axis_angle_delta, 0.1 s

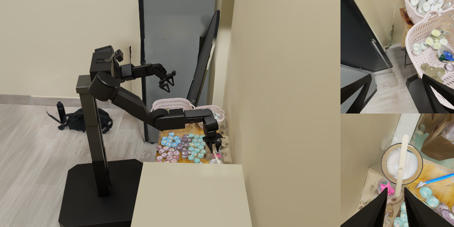R 591 -352 96, 16 -26 -95, -98 -13 -12, 32. L 438 301 161, 51 -26 -82, -45 -89 0, 99. Camera 133 -1609 1255, 13 82 -56, 99 -16 0

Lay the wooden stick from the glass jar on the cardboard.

right position: -0.3 0.1 -0.4; rotation: -0.78 0.50 0.38 0.4; gripper: 3.2
left rotation: 0.53 0.79 0.31 0.1; gripper: 9.9
